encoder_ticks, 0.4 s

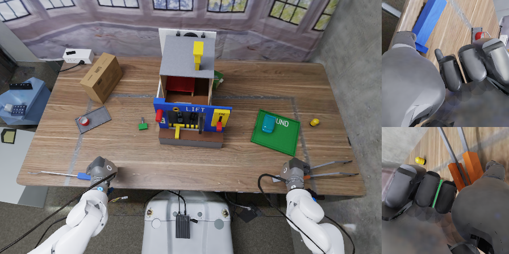R joints -96 -26 16 -133 -123 32 38, 352 -452 46, 12 -82 -56, -99 -15 0, 61, tips -61 -123 240, -58 -197 240, -21 -141 139, -5 -146 136, 10 -156 126. L joints 97 69 9 -139 92 25 -54, 331 357 62, 5 67 -74, 100 -8 0, 44, tips -50 136 230, -50 191 229, -19 147 133, 2 149 132, 19 156 121. Camera 150 12 880, 44 -1 -90, 1 -100 2
959,1757,2228,529,643,2412,2483,61,-61,-123,240,-58,-197,240,-21,-141,139,-5,-146,136,10,-156,126,3149,2829,2152,469,3091,2331,1436,44,-50,136,230,-50,191,229,-19,147,133,2,149,132,19,156,121

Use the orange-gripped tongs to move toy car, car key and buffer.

961,1753,2233,541,641,2407,2473,63,-61,-124,240,-58,-196,240,-21,-141,139,-5,-146,136,10,-156,126,3149,2829,2152,469,3091,2331,1436,48,-50,136,229,-49,191,229,-19,147,133,2,149,132,19,156,121
